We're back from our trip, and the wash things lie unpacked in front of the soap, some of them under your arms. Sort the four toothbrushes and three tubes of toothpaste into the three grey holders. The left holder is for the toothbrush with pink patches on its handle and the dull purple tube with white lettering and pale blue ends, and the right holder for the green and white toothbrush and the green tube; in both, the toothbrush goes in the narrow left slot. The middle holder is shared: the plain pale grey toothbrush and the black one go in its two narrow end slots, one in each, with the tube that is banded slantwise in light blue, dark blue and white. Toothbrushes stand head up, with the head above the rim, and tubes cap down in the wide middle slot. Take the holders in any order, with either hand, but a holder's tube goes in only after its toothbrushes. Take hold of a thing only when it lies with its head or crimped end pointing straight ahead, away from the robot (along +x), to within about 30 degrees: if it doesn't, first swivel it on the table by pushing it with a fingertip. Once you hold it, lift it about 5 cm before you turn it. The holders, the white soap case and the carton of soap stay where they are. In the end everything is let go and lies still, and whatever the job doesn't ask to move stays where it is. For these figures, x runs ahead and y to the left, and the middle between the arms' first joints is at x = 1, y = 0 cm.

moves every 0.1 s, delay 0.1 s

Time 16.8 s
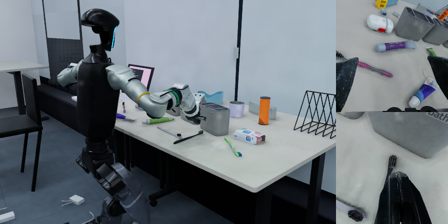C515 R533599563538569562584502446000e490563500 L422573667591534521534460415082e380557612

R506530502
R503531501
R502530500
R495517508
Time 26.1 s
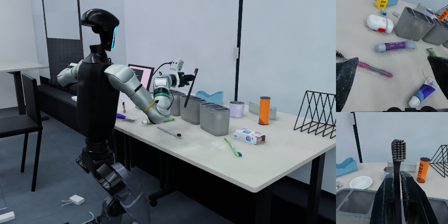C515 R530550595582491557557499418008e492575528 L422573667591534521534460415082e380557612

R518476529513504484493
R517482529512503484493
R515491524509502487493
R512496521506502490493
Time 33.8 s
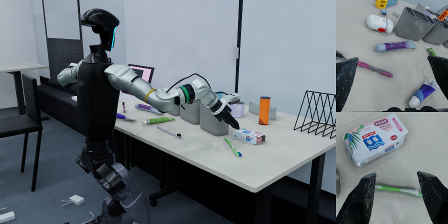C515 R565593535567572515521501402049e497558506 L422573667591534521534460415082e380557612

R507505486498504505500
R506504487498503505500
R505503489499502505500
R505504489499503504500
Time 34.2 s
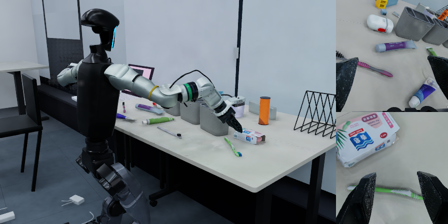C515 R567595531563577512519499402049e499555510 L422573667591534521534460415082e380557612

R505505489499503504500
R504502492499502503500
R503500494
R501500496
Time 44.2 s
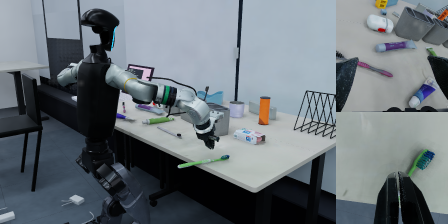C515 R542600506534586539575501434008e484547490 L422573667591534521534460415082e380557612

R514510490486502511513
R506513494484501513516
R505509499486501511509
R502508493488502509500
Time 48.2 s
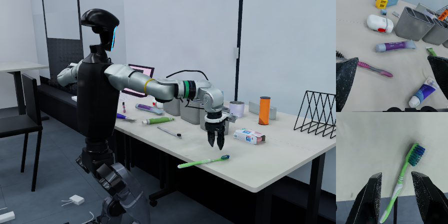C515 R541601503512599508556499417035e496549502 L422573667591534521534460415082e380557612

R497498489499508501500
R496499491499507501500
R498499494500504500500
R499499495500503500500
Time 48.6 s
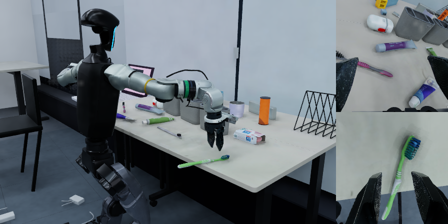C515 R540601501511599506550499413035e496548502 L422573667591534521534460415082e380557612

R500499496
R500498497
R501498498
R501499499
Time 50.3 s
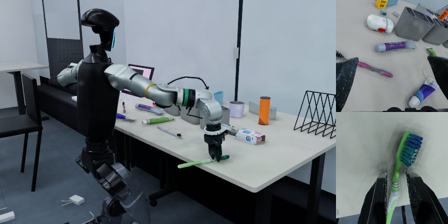C515 R541611499513599504545498411007e497554504 L422573667591534521534460415082e380557612

R499502501500499501495
R499502502501499501495
R499502502501499500495
R499488502
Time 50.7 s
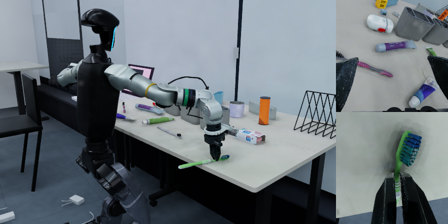C515 R541611499513599505545499411006e497553504 L422573667591534521534460415082e380557612

R499473503
R499463502
R500460499
R500474500
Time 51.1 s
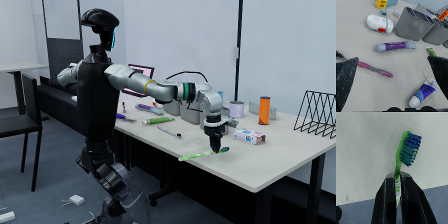C515 R541602500513599505546499411006e496549502 L422573667591534521534460415082e380557612

R499489498
R499497496
R501497495
R501497495
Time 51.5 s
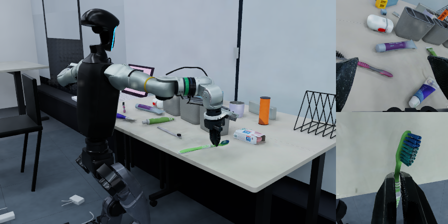C515 R540598501512599507546501411006e496546502 L422573667591534521534460415082e380557612

R501497495
R501498496
R501498497
R500499498
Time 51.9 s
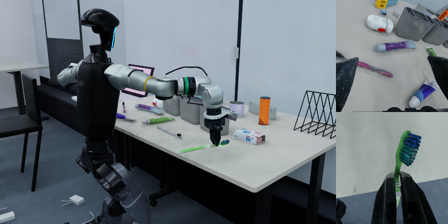C515 R540598500512599506546500411006e496546501 L422573667591534521534460415082e380557612

hold
hold
hold
hold
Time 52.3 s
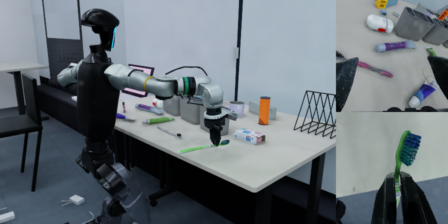C515 R540598499512599506546499411006e496546501 L422573667591534521534460415082e380557612

R500494515505498497495
R499487529509496493495
R499488528508496493495
R501485534510495491495
R502482538512494490495
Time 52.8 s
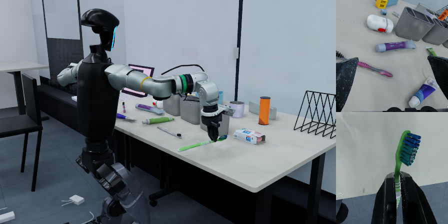C515 R539595506519597512549501413006e493546498 L422573667591534521534460415082e380557612

R500483537512494490495
R501480540513494489495
R500479541513494489495
R500480537512494490495
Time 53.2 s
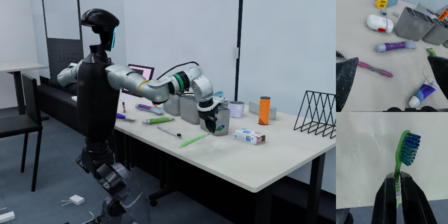C515 R539589519528592527555507417006e491549496 L422573667591534521534460415082e380557612

R499481535512494490495e498511500
R499481536512494489495e498511501
R497482536512494490495
R497481538512493490495
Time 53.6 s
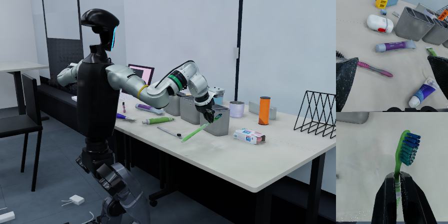C515 R539584530537584540561510422006e491554497 L422573667591534521534460415082e380557612

R497480539512493490495
R497482536512493491495
R496481536512493490495
R497480538512493489495
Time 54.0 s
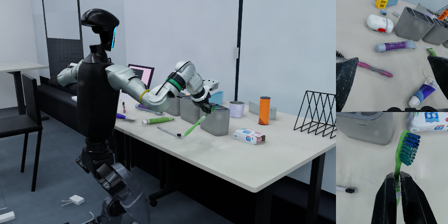C515 R538579541543574551568511427006e492558499 L422573667591534521534460415082e380557612

R497480536511494490495
R496482534510494491495e500505504
R496484533510494491495e499502500
R495484533511493492495
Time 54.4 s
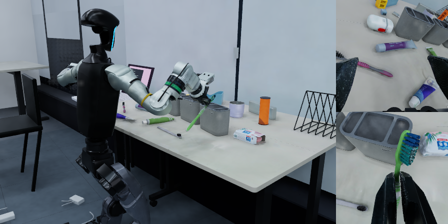C515 R538573553548562562573510433006e493562502 L422573667591534521534460415082e380557612

R496488526509495494495
R496490521507496495495
R497490519506496495495e499498498
R497491517506496496495e499496497
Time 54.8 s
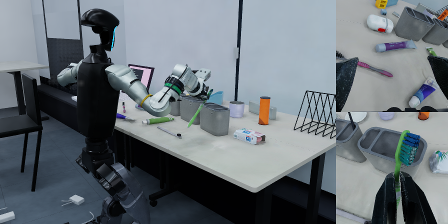C515 R537570559549554568577511437006e492563503 L422573667591534521534460415082e380557612

R496493515505496497495
R496494514505497498495
R496494513505497498495
R497493512505498498495
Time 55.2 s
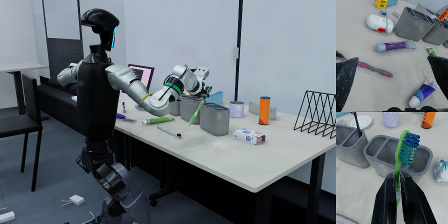C515 R537568563549550572579510440006e492562502 L422573667591534521534460415082e380557612

R498493511504498497495
R499494509503498498495
R499495506502499498495
R499496504
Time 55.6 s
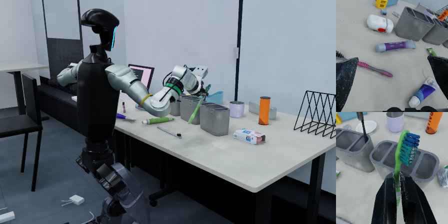C515 R536567566548547574580510441006e492563503 L422573667591534521534460415082e380557612

R499497503
R499497503
R499497504
R499497503
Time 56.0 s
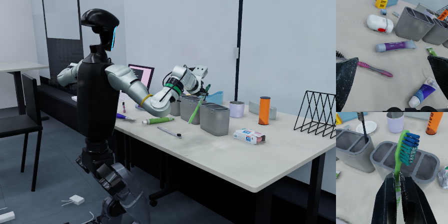C515 R536567566548546574580510441006e493563503 L422573667591534521534460415082e380557612

R499498502
hold
hold
hold
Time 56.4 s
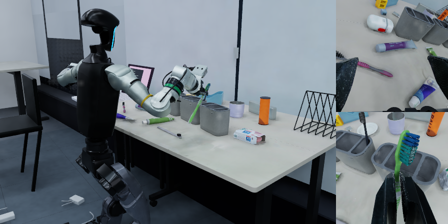C515 R536567567548546575581510442006e494563506 L422573667591534521534460415082e380557612

R505484511503504495495
R509468523506507491495
R510458533508509488495
R510459535507511487495
R512465537508513486495
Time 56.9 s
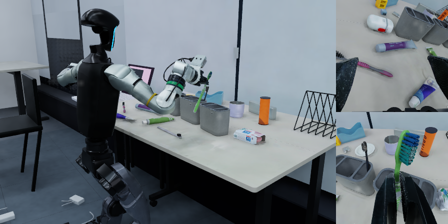C515 R540554575561532573576505435006e497563513 L422573667591534521534460415082e380557612

R513471537508514485495
R516482535507515484495
R516486534507514484495
R515495529505511488495
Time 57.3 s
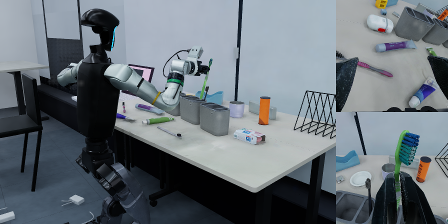C515 R544544591576510565565501424006e500565527 L422573667591534521534460415082e380557612

R512498525503508491495
R508511515500504495495
R505521509499502498495
R503528504498501500495
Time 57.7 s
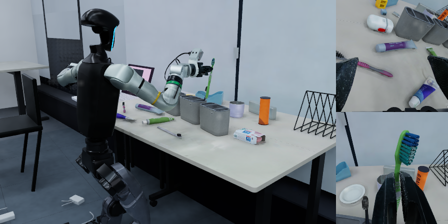C515 R548547597581504559559499419006e498567533 L422573667591534521534460415082e380557612

R501531504498500501495
R499533504498499501495
R498535504499499501495
R498535503499499501495
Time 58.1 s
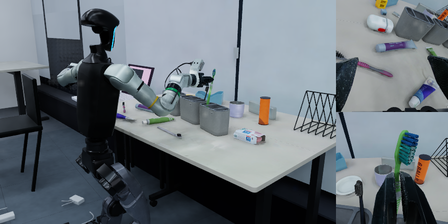C515 R549560597581508558558499419006e495572531 L422573667591534521534460415082e380557612

R497536503499499501495
R497531503499499501495
R497525503
R497513503
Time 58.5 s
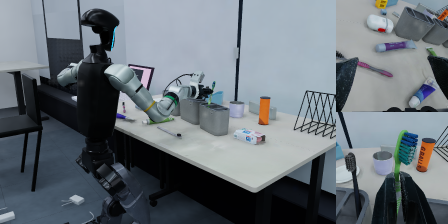C515 R549573597581512557558500418006e491576530 L422573667591534521534460415082e380557612

R497505503
R497500504499498499535
R497499504499498499535
R497500504499498500526
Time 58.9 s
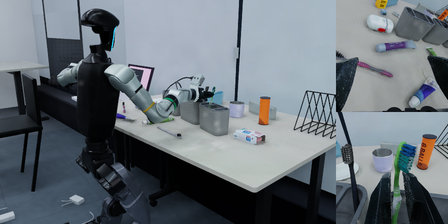C515 R549574597581511557558500418023e490577530 L422573667591534521534460415082e380557612

R497499503500499499507
R498498503
R498498502
R499498501
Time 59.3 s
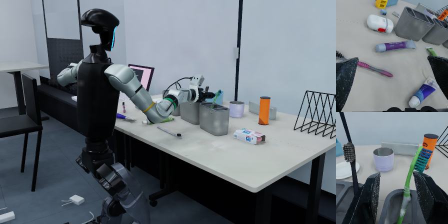C515 R548574597581511558559499419039e490577529 L422573667591534521534460415082e380557612

R491499495
R485501490
R483502487
R489501492
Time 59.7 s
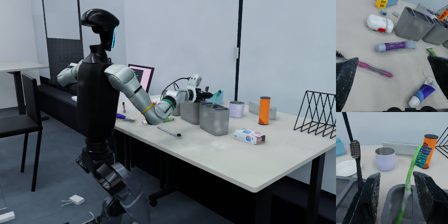C515 R544574595580510559559498419039e489578527 L422573667591534521534460415082e380557612

R491501493
R492503493
R492504492
R492503493
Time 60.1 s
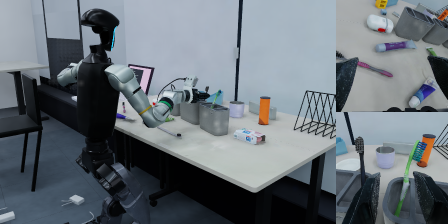C515 R541574593580509559559498419039e487580524 L422573667591534521534460415082e380557612

R493503493
R493503493
R494504493
R496504494
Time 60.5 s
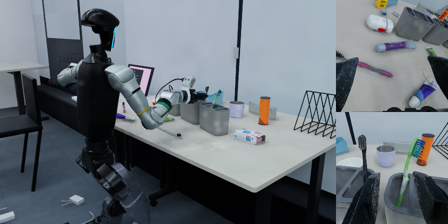C515 R539574591580509559559498419039e486580522 L422573667591534521534460415082e380557612

R498503496
R499503497
R500504497
R501504497
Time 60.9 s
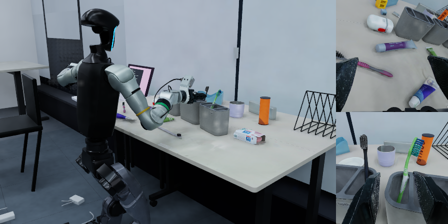C515 R538574591580509559559498420039e485581521 L422573667591534521534460415082e380557612

R501505497
R500504498
R500502499
hold
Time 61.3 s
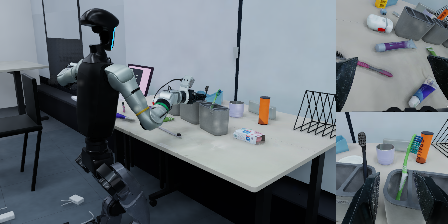C515 R538575590580510559559499419039e485581521 L422573667591534521534460415082e380557612

hold
hold
hold
R490498508496500506510
R479495515492501511510
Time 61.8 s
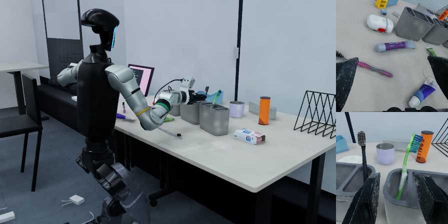C515 R538575590581513557558499419043e485581524 L422573667591534521534460415082e380557612

R469499524489500515513
R467507525487501517509
R476510517490501513505
R479516516490501512500
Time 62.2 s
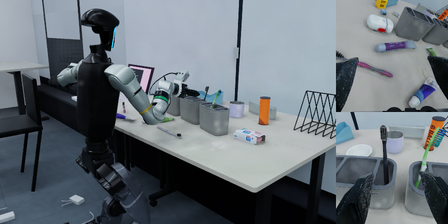C515 R528574599578532554557500418056e486580535 L422573667591534521534460415082e380557612

R478520519489501513500
R477518522491500513500
R477522521490500512500
R477525522490501512500
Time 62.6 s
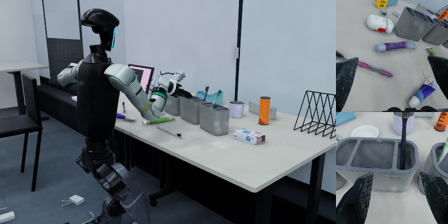C515 R522579604574547549555500416056e484578545 L422573667591534521534460415082e380557612

R477523523490500512500
R477523523490500512500
R478523522491500512500e483491526
R479522520492500511500e483490523
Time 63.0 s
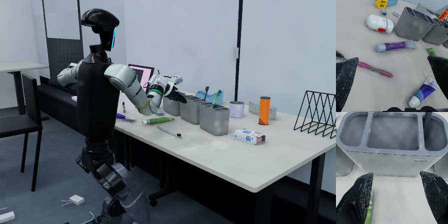C515 R514588613564565541554501416056e479576554 L422573667591534521534460415082e380557612

R487516514493501506500
R489512512494500504500
R488509512496500504500
R488507512497499503500
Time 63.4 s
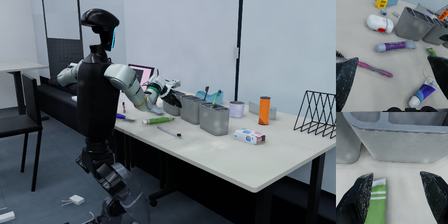C515 R510594617558574534552499414056e476573559 L422573667591534521534460415082e380557612

R490505511497499502500
R492503510497498501500
R492503509498498501500
R492503508498499501500
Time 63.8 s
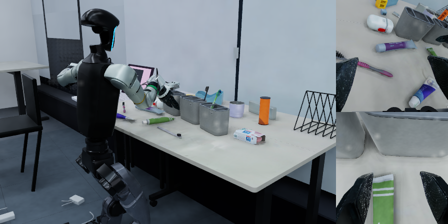C515 R508597619555577531551499414056e475571562 L422573667591534521534460415082e380557612

R492502509499499501500e492494508
R493501509499498500500
R496499506
R498497504
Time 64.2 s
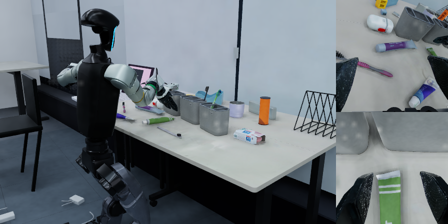C515 R507598620553580530550499414056e474570564 L422573667591534521534460415082e380557612

R497496505500498498500
R497495505500498498500
R497495505500498498500
R496495505500498498500
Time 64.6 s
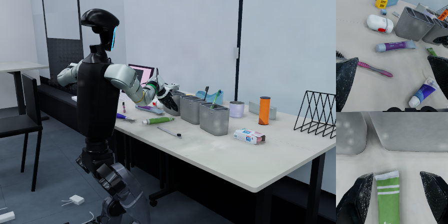C515 R506598621552580530550499414056e474569564 L422573667591534521534460415082e380557612

R497497503
R499498502
R500498501
hold
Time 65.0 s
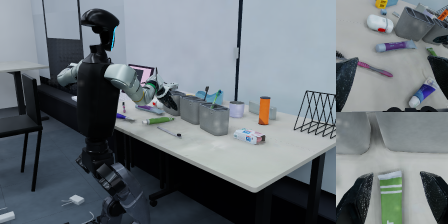C515 R506597621553579530551498414056e473569564 L422573667591534521534460415082e380557612

hold
hold
R494506500498499504500
R488513500495499508500
R488524499495499508500
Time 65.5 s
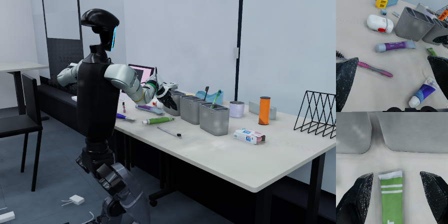C515 R505598622552580530552498415056e473569565 L422573667591534521534460415082e380557612

R492533499497500506500
R496531499499500503500
R500527498
R501516498
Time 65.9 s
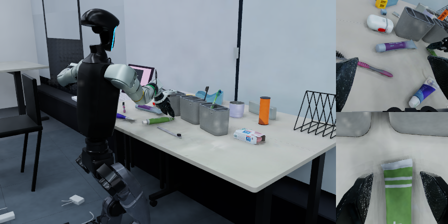C515 R502607622546585527553499415056e473568565 L422573667591534521534460415082e380557612

R501509498
R501504498500501501460
R501503498499501501460
R500503498499501501460
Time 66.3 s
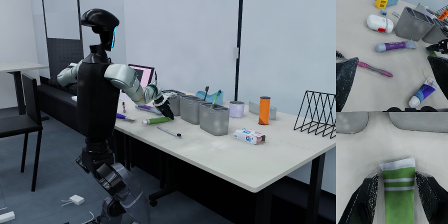C515 R502610622546584527553498415031e473569565 L422573667591534521534460415082e380557612

R500503498499501501470
R500502498500500501470
R500502498500500501470
R500487499
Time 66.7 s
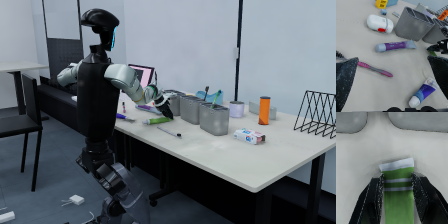C515 R502610621546585527553498415031e473568565 L422573667591534521534460415082e380557612

R500473499
R500461501
R498456505
R497471504
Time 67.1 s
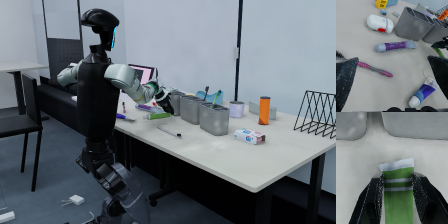C515 R503600621547585525552496415031e473567565 L422573667591534521534460415082e380557612

R498486503
R498495502
R498495503
R499495503
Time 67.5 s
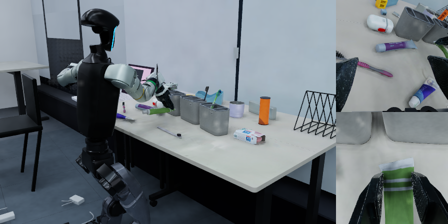C515 R503597621547585525552497415031e473566566 L422573667591534521534460415082e380557612

R498496503
R499496503
R499497502
R499498501
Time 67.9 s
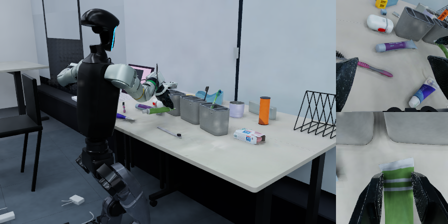C515 R503597621546585526552498415031e473566566 L422573667591534521534460415082e380557612

R500500500
hold
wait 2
R505493491503500495490
R510485482507499490490
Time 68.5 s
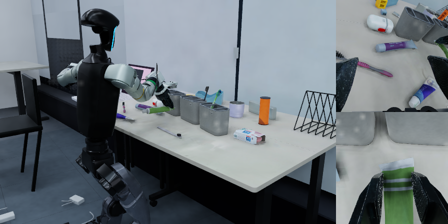C515 R503596621546584527552498415031e473567566 L422573667591534521534460415082e380557612

R515476474512499485490
R518469472514498483490
R511476483510498488490e494515488 Le500500500
R503486494505498493490e497505496 Le500500500
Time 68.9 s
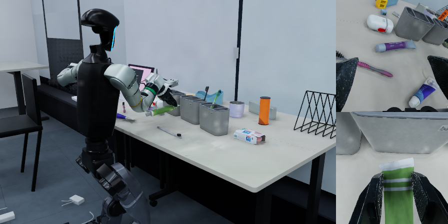C515 R508589611559571537552501415031e471575559 L422573667591534521534460415082e380557612

R499497500e500501499 Le500500500
R508493486503500493490
R506493488503500494490e502508489 Le500500500
R508485482507498491490
